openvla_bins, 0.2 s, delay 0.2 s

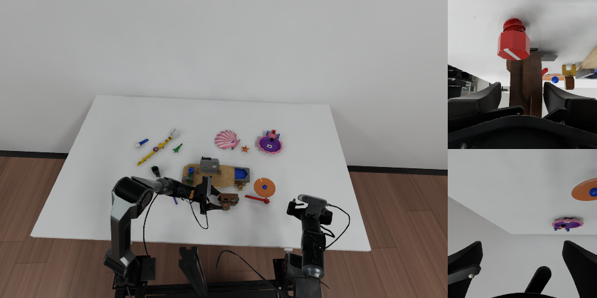R 319 214 933, 25 -27 93, -96 -21 20, 98. L -20 221 1051, 84 33 42, 3 -81 59, 52. Camera 1053, 3 -57 -82

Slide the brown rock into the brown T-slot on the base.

128 128 128 128 127 127 255 128 128 128 128 128 128 136
